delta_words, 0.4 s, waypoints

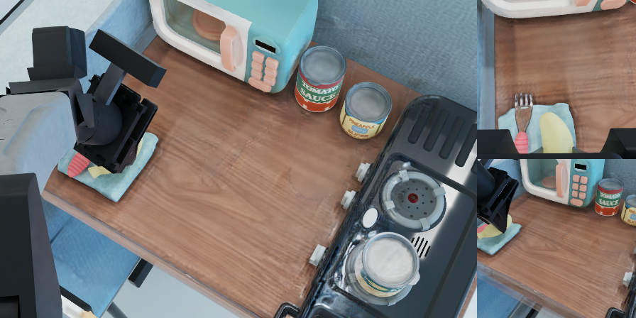R -163 782 356, 30 88 38, 81 -2 -59, 30. Camera 823, 0 91 41, 100 0 0

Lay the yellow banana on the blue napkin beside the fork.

R left 3 down 10 away 2 ccw 1 close 15
